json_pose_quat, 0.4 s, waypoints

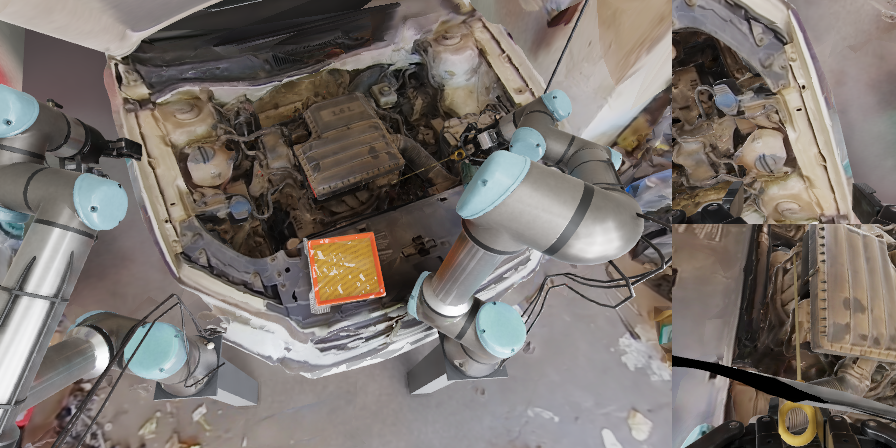R 541 -428 184, 28 45 -85, 82 35 45, 32. L 380 456 416, 47 2 -88, -4 100 0, 87. Camera -192 -3 1046, 51 -3 -86, -6 -100 0
{"right": {"position": [0.541, -0.428, 0.184], "rotation": [0.001, 0.498, 0.822, 0.275], "gripper": 0.032}, "left": {"position": [0.380, 0.456, 0.416], "rotation": [0.245, -0.020, 0.969, 0.006], "gripper": 0.087}}

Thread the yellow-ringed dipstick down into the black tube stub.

{"right": {"position": [0.631, -0.297, 0.256], "rotation": [0.155, 0.340, 0.891, 0.257], "gripper": 0.000}, "left": {"position": [0.380, 0.456, 0.417]}}
